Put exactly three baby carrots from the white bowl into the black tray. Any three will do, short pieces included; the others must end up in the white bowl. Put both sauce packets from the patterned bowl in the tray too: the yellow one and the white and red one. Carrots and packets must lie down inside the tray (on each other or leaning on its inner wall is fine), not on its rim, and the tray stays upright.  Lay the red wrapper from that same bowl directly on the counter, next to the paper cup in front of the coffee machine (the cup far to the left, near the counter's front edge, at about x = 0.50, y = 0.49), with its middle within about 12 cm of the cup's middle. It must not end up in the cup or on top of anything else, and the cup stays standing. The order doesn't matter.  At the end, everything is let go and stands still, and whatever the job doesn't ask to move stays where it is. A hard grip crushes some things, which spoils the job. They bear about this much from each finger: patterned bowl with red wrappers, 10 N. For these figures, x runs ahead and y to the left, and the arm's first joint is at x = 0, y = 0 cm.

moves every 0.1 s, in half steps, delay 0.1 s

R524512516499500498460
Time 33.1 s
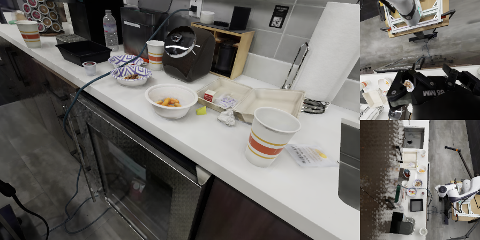C535 R364508398505598480436518574088e313428302

R545524532499500496460
R545522532499500496460
R560528540497500497460
R571528548496500495463
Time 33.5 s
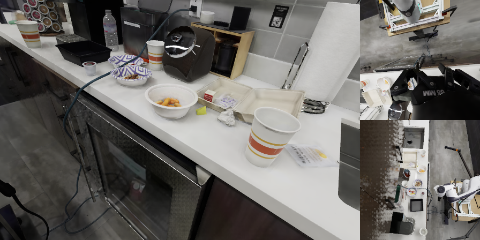C535 R367511400505598480436519574063e316427305

R582530559498500494472
R567522551498500494481
R568524553498502494490
R571524556498502494500
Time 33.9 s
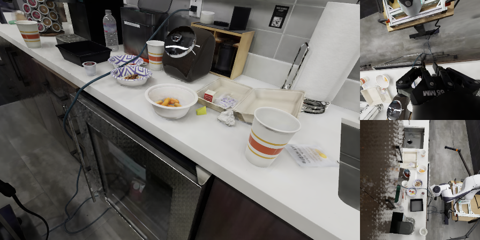C535 R376516406507598479436520574031e321425314

R579528562498502492500
R565522551498502494500
R567526555498502494500
R572526558498502492500
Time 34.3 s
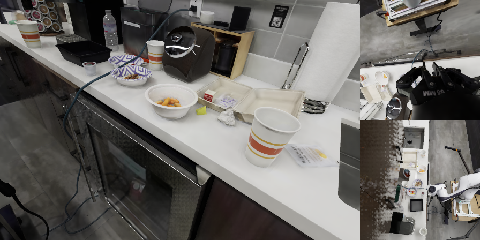C535 R385520412508597478437522574030e328424322

R579528562498502492500
R564522552498502494500
R567526555498502494500
R572528558498502492500
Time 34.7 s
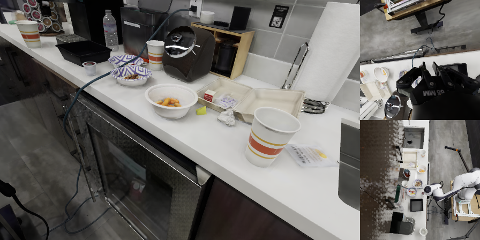C535 R394525418510597477437524574030e336424330

R582530563500502492500
R567524555500502494500
R569526557500502494500
R574528557498502494500
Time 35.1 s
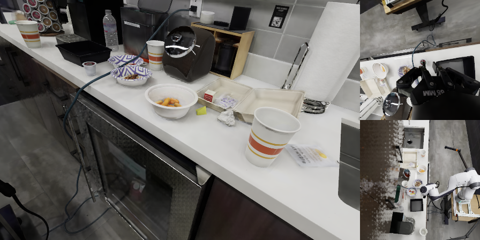C535 R403529424512596476438526574030e344426338

R582530563500502492500
R568524553500502494500
R571528556500502494500
R575530557500502494500
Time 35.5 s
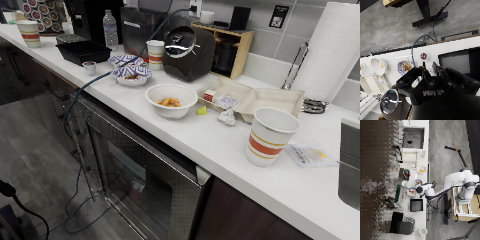C535 R411534431515596475438529573030e352430345

R583532563500502492500
R570526552500502494500
R573528555500502494500
R576528559498502492500
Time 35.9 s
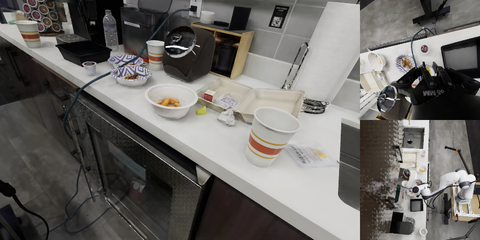C535 R420539437516595474439530573030e359435352

R583530563498502492500
R568524553498504492500
R567530551498504492500
R567530549496504493500
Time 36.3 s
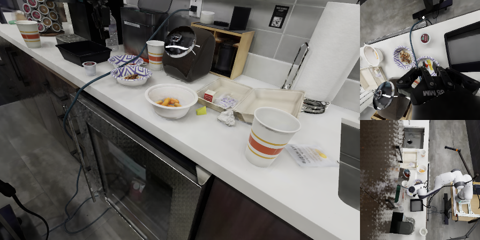C535 R430544444518595475440531574030e366441359

R564528548496502493500
R561526542496502493500
R544516529494502495500
R536512523494502495500
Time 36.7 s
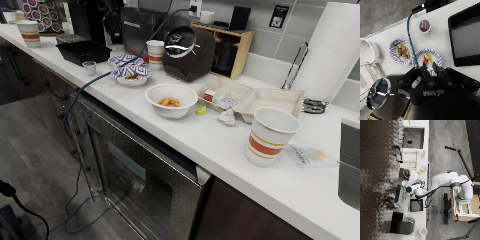C535 R437549450520595475441532574030e371448364

R530508518494502495500
R530508516494502495500
R527508513495502497500
R526506511495500497500
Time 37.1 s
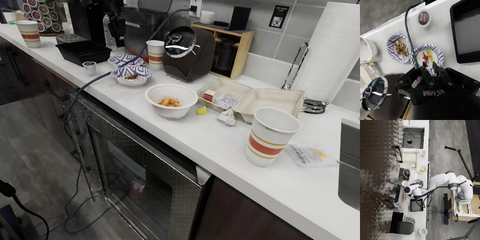C535 R441552452520595475441532574030e373452368

R524504510495500497500
R524504510494500495500
R524504510494500495500
R521500506494498495500
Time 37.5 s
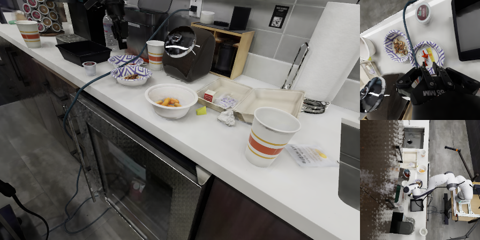C535 R443555454520595475442532575030e375455369

R516496504495498497500
R513492500495498497500
R510490499495498497500
R510490499495498497500
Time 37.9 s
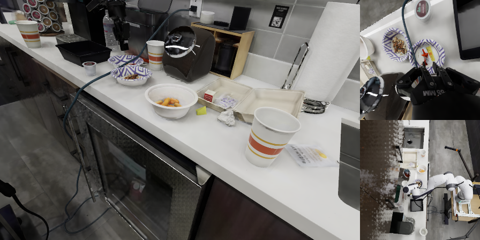C535 R444556455520595475442532575030e376456370

R510490497493498498500
R508492500
R506494500
R504498501
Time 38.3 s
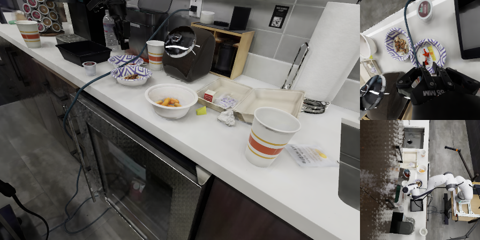C535 R445554454521594473442534574030e375457371

hold
hold
hold
hold
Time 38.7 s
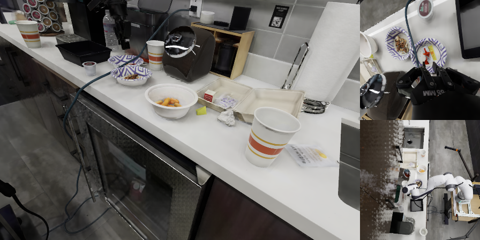C535 R445554455521594472442535573030e376458371

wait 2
R501506496508500506500
R504514493516498512500
R505520488524498518500
R504526486532498524500
R498526486527498519500
R492524486519498513500
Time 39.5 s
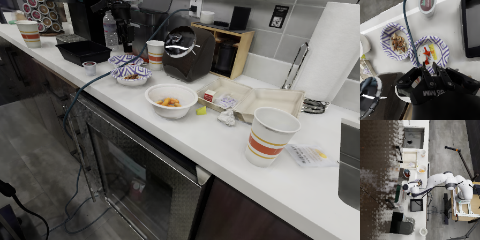C535 R448558454515597480439525575030e378458369

R484534490512500507500
R480546496509500503500
R480548497509500503500
R489550497509502503500
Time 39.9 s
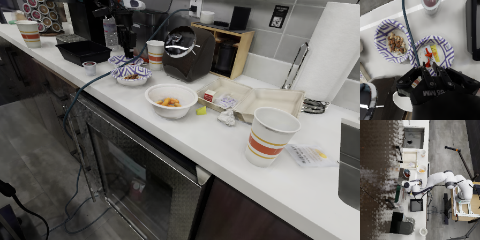C535 R449563452512598483437521575030e380457367

R495544497509502502500
R499540498509504502500
R500528500508504500500
R498516501508504500500
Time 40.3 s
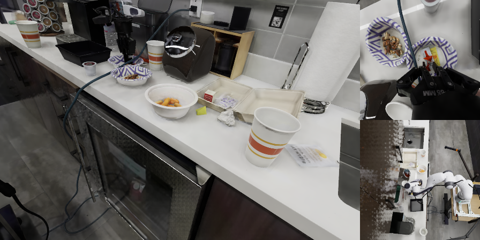C535 R448569451511598483436520575030e381459367

R499508502508504500470
R499504502508504500470
R499502502508504500472
R499504502506504500482
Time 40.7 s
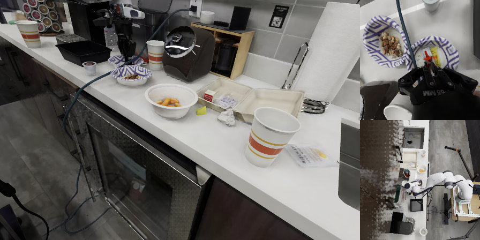C535 R448570451511598484436520575014e382459368

R496502499506504500491
R493500498
R491500497
R489500497
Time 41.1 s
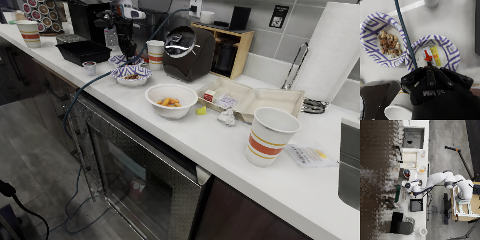C535 R449571451512598486437518576000e382459367

R489500497
R491500498
R496500499
hold
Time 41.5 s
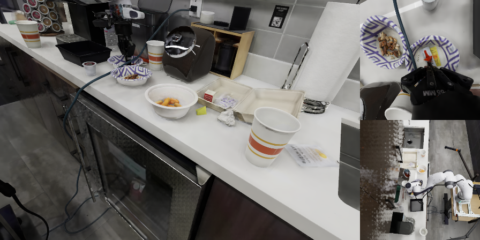C535 R448571451511598486438518576000e381458366

R497468505
R495434510
R493392511
R494360508
